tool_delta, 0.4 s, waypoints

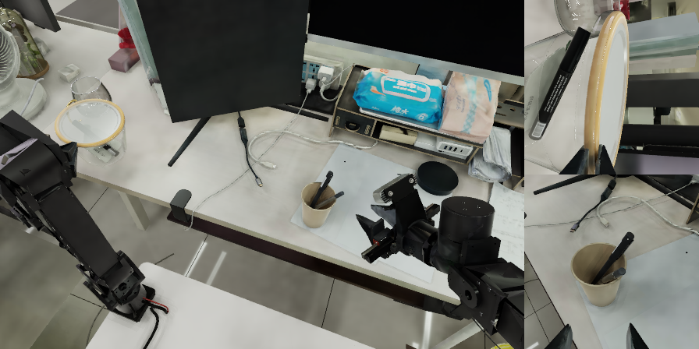R 195 558 349, -48 48 73, 83 0 55, 34. L -444 617 572, 13 18 97, 15 -98 16, 6. Camera 726, 0 78 62, 100 0 0

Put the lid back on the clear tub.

R500500500500500500499 L498485501500500500494
